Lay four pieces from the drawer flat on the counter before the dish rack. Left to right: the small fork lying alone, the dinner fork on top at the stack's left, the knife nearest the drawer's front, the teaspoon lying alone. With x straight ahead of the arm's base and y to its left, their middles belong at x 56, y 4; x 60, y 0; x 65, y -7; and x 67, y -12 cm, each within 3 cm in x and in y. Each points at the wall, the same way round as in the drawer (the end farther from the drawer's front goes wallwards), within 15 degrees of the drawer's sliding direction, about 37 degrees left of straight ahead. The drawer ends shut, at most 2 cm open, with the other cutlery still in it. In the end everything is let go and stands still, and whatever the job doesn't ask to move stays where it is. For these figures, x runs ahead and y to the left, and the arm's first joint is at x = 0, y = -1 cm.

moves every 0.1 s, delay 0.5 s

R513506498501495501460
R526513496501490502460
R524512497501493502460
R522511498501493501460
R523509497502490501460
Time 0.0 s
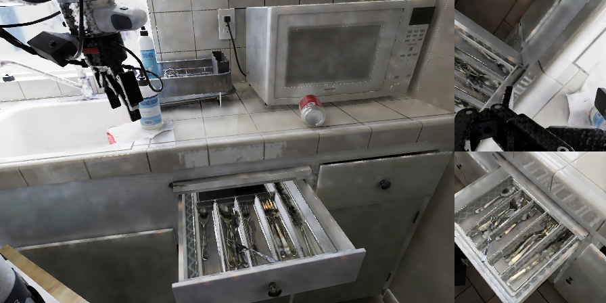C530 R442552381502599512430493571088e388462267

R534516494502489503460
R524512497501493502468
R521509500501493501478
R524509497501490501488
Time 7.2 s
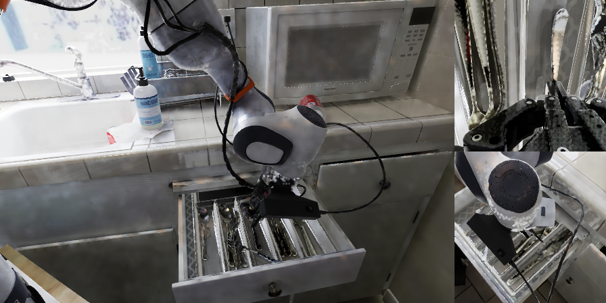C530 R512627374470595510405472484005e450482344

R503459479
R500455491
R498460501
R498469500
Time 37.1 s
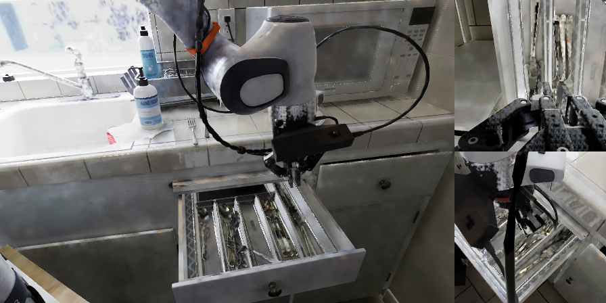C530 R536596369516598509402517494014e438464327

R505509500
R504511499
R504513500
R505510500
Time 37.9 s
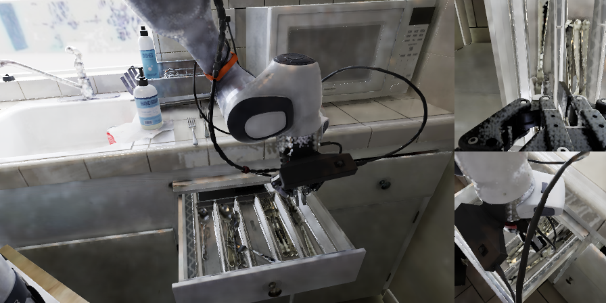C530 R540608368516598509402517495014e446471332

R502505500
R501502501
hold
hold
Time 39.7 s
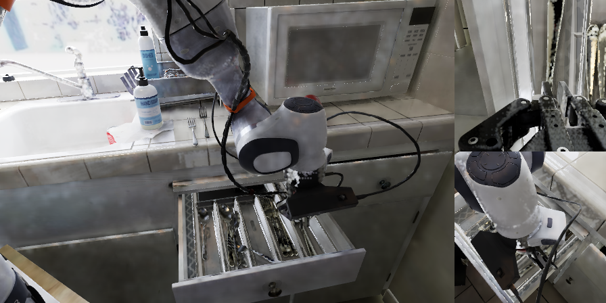C530 R544629370515598510401515495014e458485338

R501503500
hold
hold
R500500500500500500485
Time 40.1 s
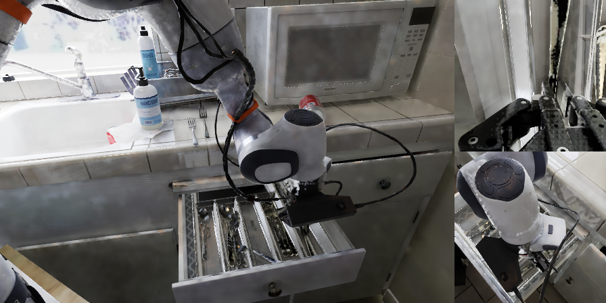C530 R545634370515598509401515495014e461489339

R500500500500500500485
R500500500500500500488
R500500500500500500490
R500500500500500500490
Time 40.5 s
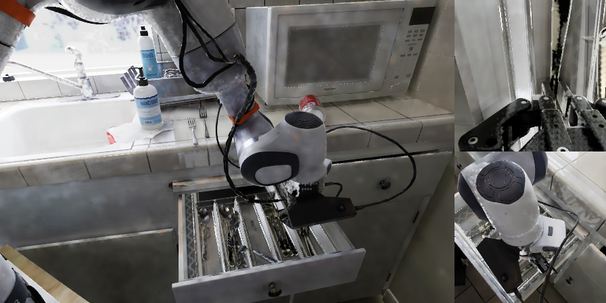C530 R546635370515598510401515495014e462489339

R500500500500500500490
hold
hold
hold
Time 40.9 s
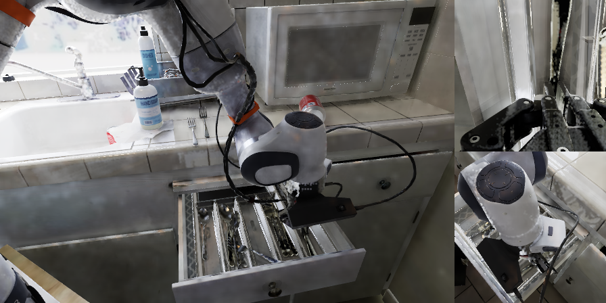C530 R546635370515598510401515495010e461489339

hold
R499490499
R497480498
R496469499494500500490
R495466501489500500490
R498464499485500499490
R499463491485501499490
R506464468490501499490
R507468459496500500490
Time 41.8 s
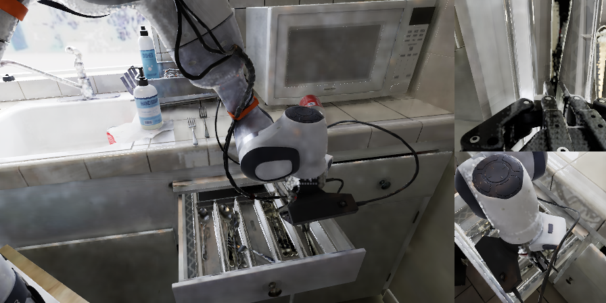C530 R545628369515599508401516494010e457486340

R505464463
R502456477
R498456497
R496466499
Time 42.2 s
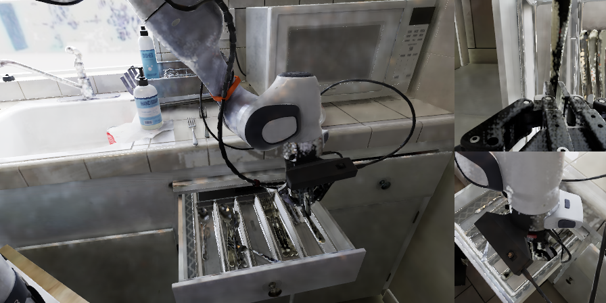C530 R545614367516598490402515491010e448479342

R499486498
R499496499
R499502499
hold
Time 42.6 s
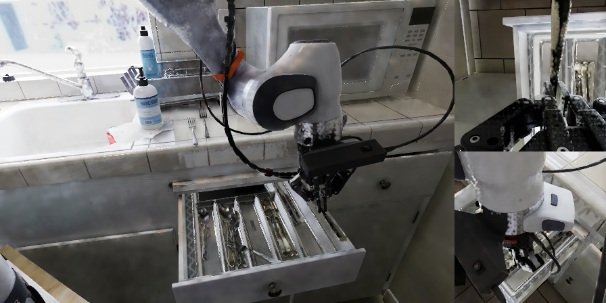C530 R547597357516598491402515491010e444471335

hold
hold
hold
R496484499502500500490
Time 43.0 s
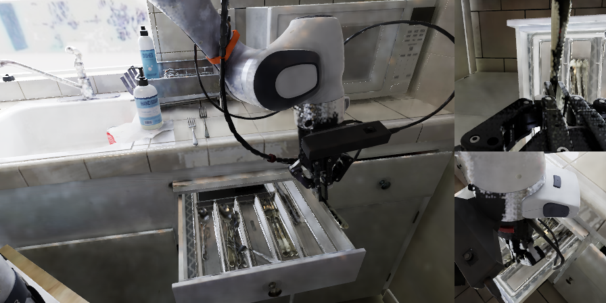C530 R547594356516598490402515491010e441468332

R491469498504499500490
R484450497508498501490
R480445496509497502490
R477449505510496502490
R474454514510497501490
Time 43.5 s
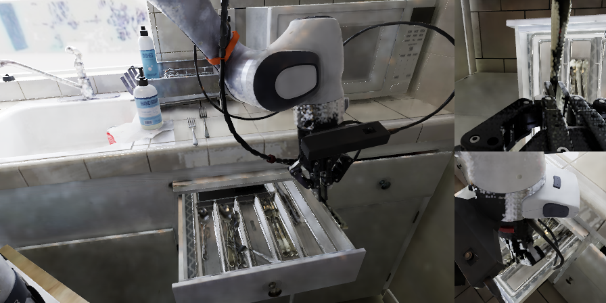C530 R547593356516598490402515491010e439466329

R476473525506498501490
R479488529
R483497532
R490497520
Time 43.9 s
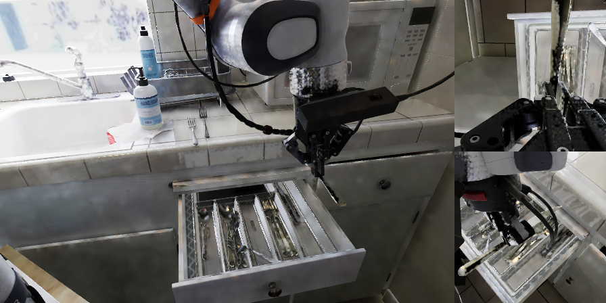C530 R540571357515599504402516490010e431459316

R491497517
R488500522
R482501535
R490501523
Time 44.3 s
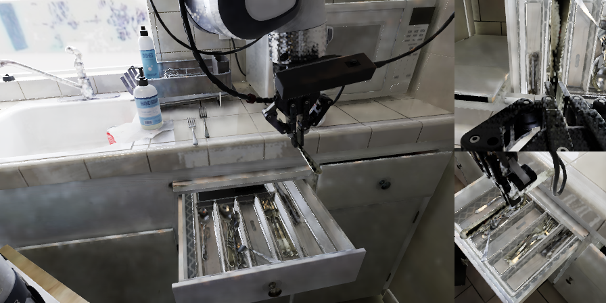C530 R531564369514599509402515488010e425455308

R493501519
R490500523
R483500535
R490501523
